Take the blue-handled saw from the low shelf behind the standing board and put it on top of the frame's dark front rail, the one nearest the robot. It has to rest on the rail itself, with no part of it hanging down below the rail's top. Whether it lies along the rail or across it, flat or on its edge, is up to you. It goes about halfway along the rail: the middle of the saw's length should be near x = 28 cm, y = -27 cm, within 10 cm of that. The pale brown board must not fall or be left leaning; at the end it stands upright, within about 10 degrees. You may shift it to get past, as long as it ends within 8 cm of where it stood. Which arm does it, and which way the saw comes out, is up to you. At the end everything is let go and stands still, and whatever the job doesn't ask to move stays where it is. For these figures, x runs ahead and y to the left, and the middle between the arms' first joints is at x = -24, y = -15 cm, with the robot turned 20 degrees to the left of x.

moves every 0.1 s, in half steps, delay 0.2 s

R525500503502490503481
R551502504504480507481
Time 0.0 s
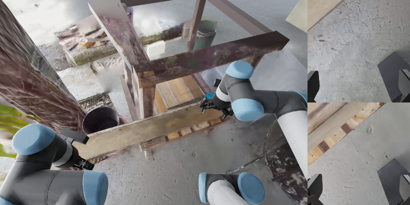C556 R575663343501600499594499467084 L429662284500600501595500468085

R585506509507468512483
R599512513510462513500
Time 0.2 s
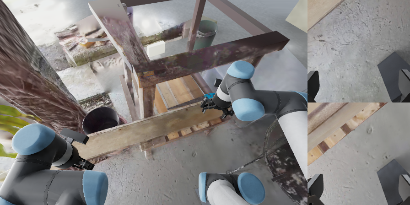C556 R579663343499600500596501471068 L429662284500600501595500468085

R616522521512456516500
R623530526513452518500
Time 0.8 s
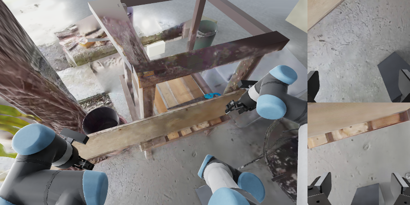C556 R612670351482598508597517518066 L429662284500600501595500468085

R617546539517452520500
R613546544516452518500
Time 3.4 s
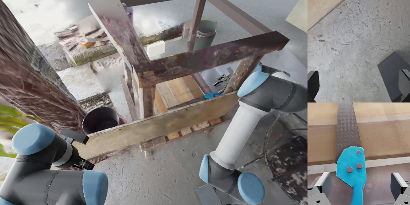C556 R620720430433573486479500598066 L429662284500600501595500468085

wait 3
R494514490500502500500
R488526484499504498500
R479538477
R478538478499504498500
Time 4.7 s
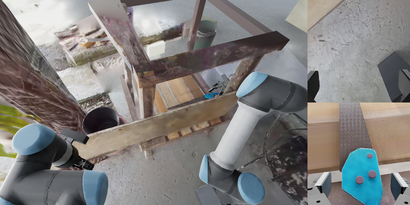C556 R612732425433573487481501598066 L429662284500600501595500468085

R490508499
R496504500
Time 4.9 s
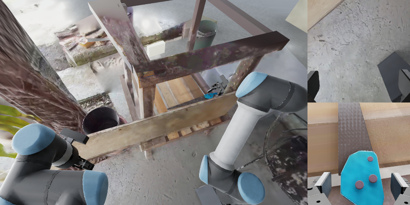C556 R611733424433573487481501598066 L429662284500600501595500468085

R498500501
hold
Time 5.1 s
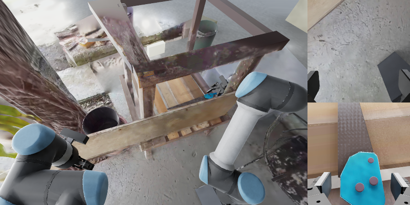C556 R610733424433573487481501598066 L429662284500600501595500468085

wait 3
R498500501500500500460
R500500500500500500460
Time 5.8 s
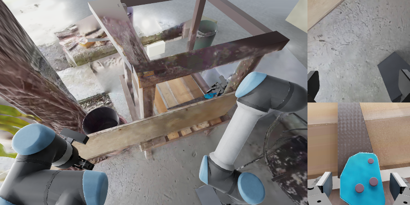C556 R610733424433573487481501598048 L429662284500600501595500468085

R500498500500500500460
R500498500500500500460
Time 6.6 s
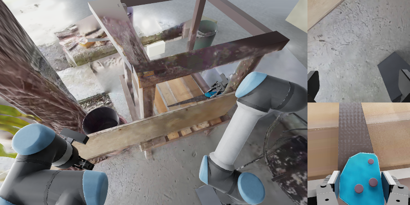C556 R612727426433573486481501598045 L429662284500600501595500468085

R504494500
R504494500
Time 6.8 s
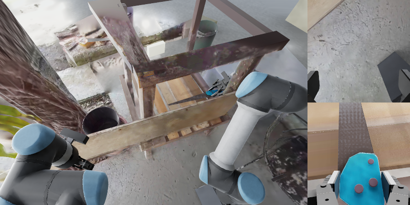C556 R612726427433573486481501598045 L429662284500600501595500468085

R504494500
R503496501
hold
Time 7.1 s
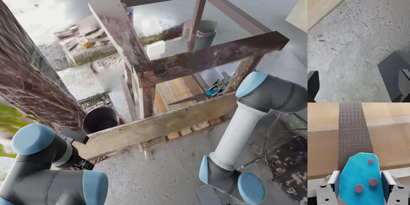C556 R612726427433573487481501598045 L429662284500600501595500468085

hold
hold
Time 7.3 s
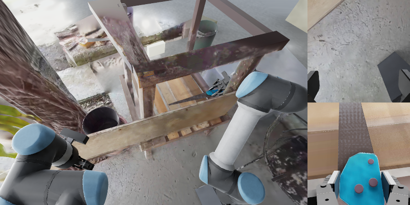C556 R613725427433573487481501598045 L429662284500600501595500468085

hold
R517472501499512503490
R535444504498522504490
R560412506496534505490
R568400508496538505490
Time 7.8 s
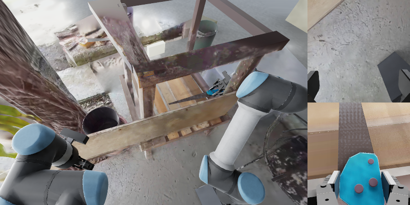C556 R615721427432572490487501599045 L429662284500600501595500468085

R575388508495542508490
R578384509495544508490
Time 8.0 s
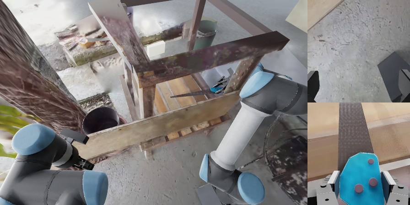C556 R621713427430571497498503600045 L429662284500600501595500468085

R580382508495544508490
R580380508494544506490
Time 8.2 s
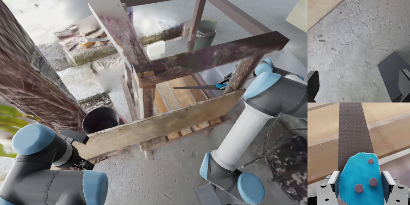C556 R630700428428569508515505599045 L429662284500600501595500468085

R578380509495544508490
R580380508495544508490
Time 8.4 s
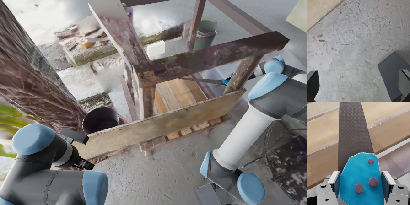C556 R635692429429569514525506597045 L429662284500600501595500468085

R580380508498544508490
R580378508497542507490
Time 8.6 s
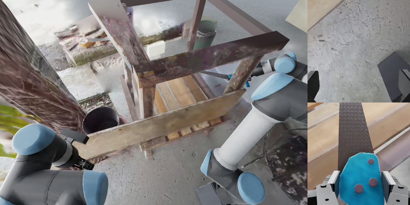C556 R642682429429567523538509592045 L429662284500600501595500468085

R579378506498542508490
R578378504496542509490
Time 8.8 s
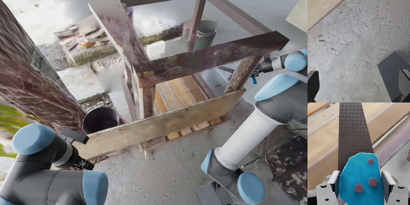C556 R650671430432566531550510586045 L429662284500600501595500468085

R574376502497542511490
R572374503498540508490
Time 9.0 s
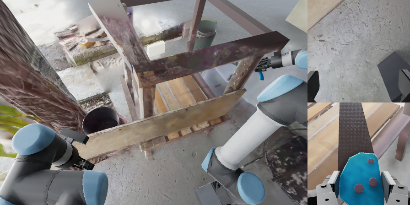C556 R657660430435565539560513579045 L429662284500600501595500468085

R566372500501536509490
R562370498501534509490
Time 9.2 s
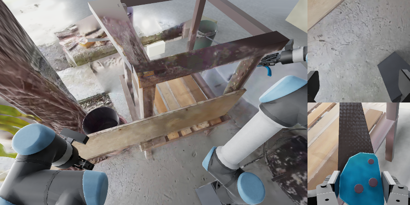C556 R665646430439563549571516569045 L429662284500600501595500468085

R547364493503530510490
R537360492505526509490
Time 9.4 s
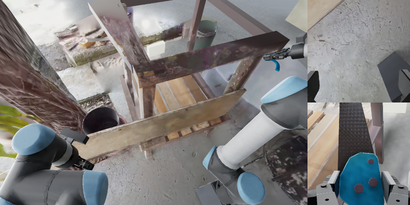C556 R670635430443561555577518561045 L429662284500600501595500468085

R511358484510514508490
R495360480511506507490
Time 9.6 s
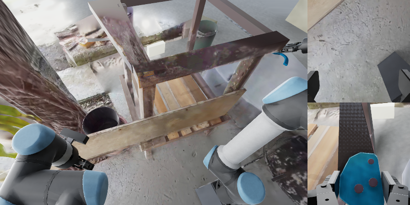C556 R673622429446559560581519555045 L429662284500600501595500468085

R466366471513496502490
R451370469511492495490
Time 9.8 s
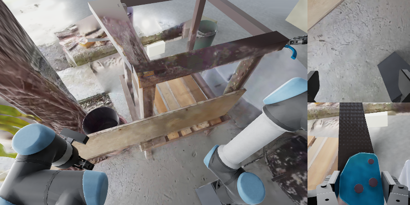C556 R672610427445555563581518555045 L429662284500600501595500468085

R431380463513482490490
R421388462512478488490
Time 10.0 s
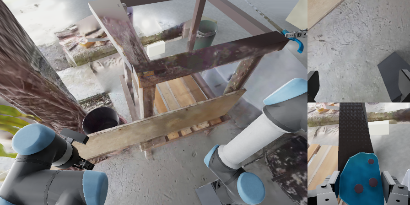C556 R669602424444554563580516557045 L429662284500600501595500468085

R406400457512472488490
R399408453511472487490
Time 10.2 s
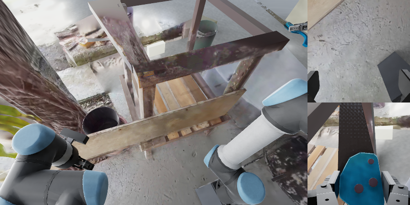C556 R662591421442554561577511563045 L429662284500600501595500468085

R387424449510468485490
R382436448508464483490
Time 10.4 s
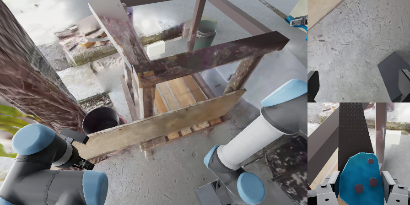C556 R654583416439554558572507569045 L429662284500600501595500468085

R374458443507460484490
R373472441505458485490
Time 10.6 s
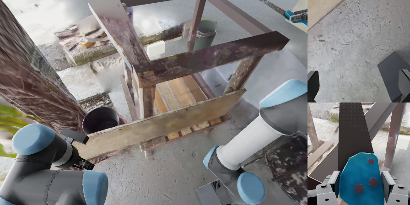C556 R643577411436556553564501577045 L429662284500600501595500468085

R370490441503456486490
R368496440502454487490
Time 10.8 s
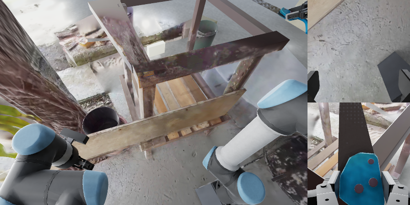C556 R629574405432559543551496586045 L429662284500600501595500468085

R369506439502450487490
R372512440500450488490
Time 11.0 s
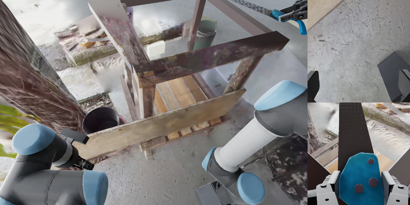C556 R621573401429561536541494591045 L429662284500600501595500468085

R380518444500450488490
R385524446497450488490
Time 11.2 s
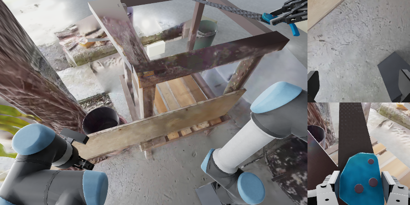C556 R609574395427564525526493596045 L429662284500600501595500468085

R397530453497452488490
R403536456495452489490
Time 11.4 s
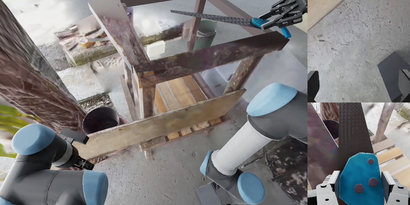C556 R599576390427566513511493599045 L429662284500600501595500468085

R422536468495460489490
R434534472495464489490
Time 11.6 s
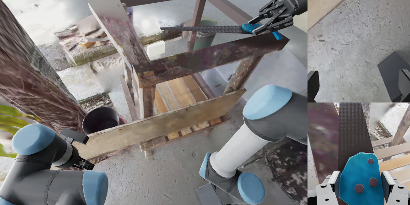C556 R588579385429570499493494600045 L429662284500600501595500468085

R455530483497474490490
R465528488497480495490
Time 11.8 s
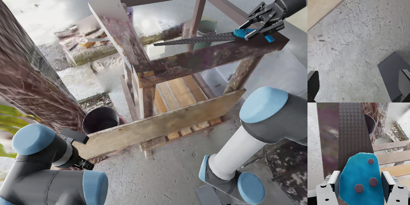C556 R584581383431572493485495599045 L429662284500600501595500468085

R482518497498490497490
R491510501
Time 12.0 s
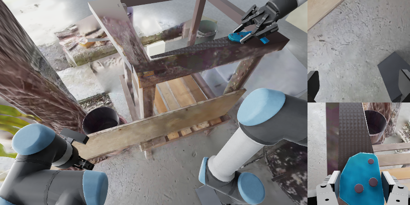C556 R581584381434574488478496597045 L429662284500600501595500468085

R498504504
R498504504
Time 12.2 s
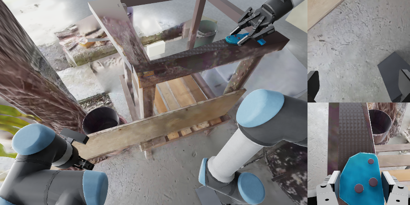C556 R580584381434574487476497597045 L429662284500600501595500468085

R498502504
hold
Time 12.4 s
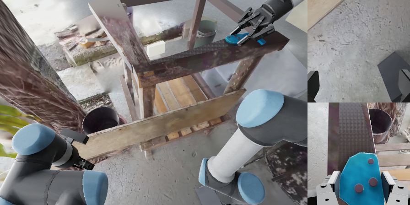C556 R579585381434574486476497597045 L429662284500600501595500468085

hold
hold
hold
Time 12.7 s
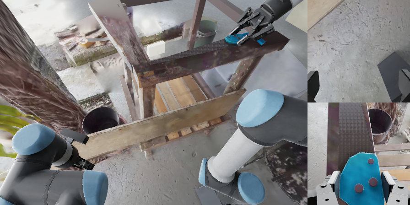C556 R579585381434574486476497597045 L429662284500600501595500468085

R501506502
R501510502498500501490
R501510502
R500506500
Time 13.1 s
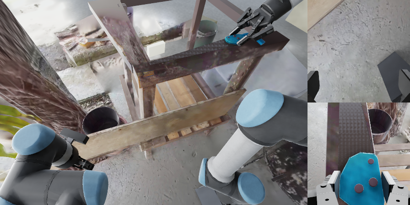C556 R580586381434574486476497597045 L429662284500600501595500468085

R500506500498498501490
R499504498
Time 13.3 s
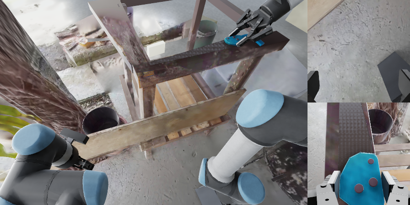C556 R580586382434574486476498597045 L429662284500600501595500468085

hold
hold
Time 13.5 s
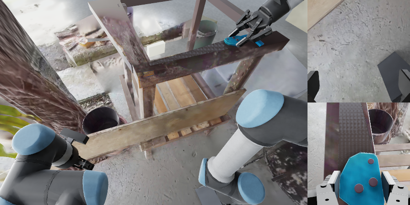C556 R580587382434573484475498597045 L429662284500600501595500468085

hold
hold
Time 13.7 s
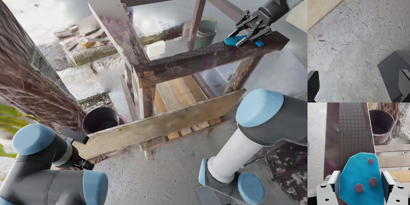C556 R580587382434573484475498597045 L429662284500600501595500468085

R499498498502500499540
R499498498502500499540
R499498498500500500540
